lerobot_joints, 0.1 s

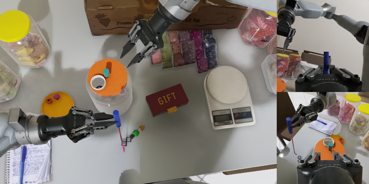R joints 55 63 -102 90 75 3 -58, 424 30 301, -24 64 -73, 92 40 4, 31. L joints 15 -8 62 -109 -82 -26 65, 271 85 292, -7 -99 12, -97 10 20, 14. Camera 100 53 980, 32 -6 -95, -17 -99 0
{"right_j1.pos": 55.0, "right_j2.pos": 62.5, "right_j3.pos": -101.7, "right_j4.pos": 89.7, "right_j5.pos": 75.3, "right_j6.pos": 2.6, "right_j7.pos": -58.0, "right_grip.pos": 30, "left_j1.pos": 14.9, "left_j2.pos": -8.5, "left_j3.pos": 61.9, "left_j4.pos": -109.4, "left_j5.pos": -82.3, "left_j6.pos": -26.3, "left_j7.pos": 64.7, "left_grip.pos": 13}

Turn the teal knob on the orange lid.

{"right_j1.pos": 50.7, "right_j2.pos": 69.1, "right_j3.pos": -99.0, "right_j4.pos": 81.1, "right_j5.pos": 73.2, "right_j6.pos": 6.2, "right_j7.pos": -65.0, "right_grip.pos": 30, "left_j1.pos": 14.9, "left_j2.pos": -8.6, "left_j3.pos": 61.9, "left_j4.pos": -109.2, "left_j5.pos": -82.2, "left_j6.pos": -26.4, "left_j7.pos": 64.8, "left_grip.pos": 0}
